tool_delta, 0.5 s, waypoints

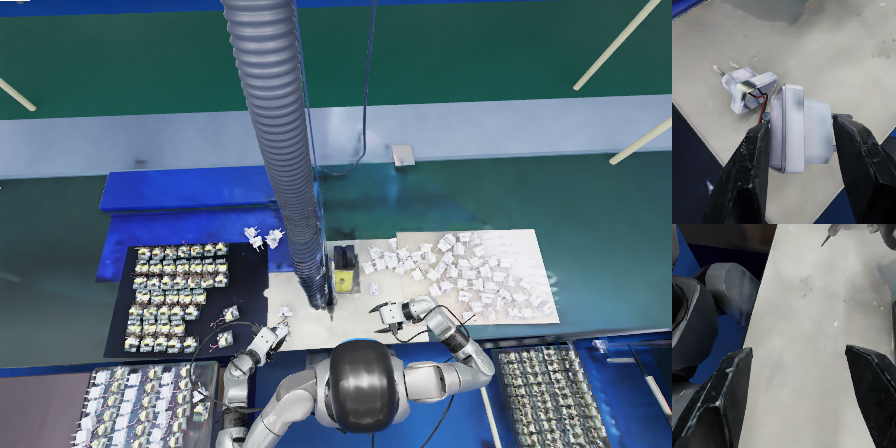R 120 962 91, -78 59 -19, -23 1 97, 51. L -171 990 60, 50 62 60, 77 -1 -64, 33. Camera 1064, 0 92 40, 100 0 0

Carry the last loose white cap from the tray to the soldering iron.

R500500500500500500499 L528602576447497543467
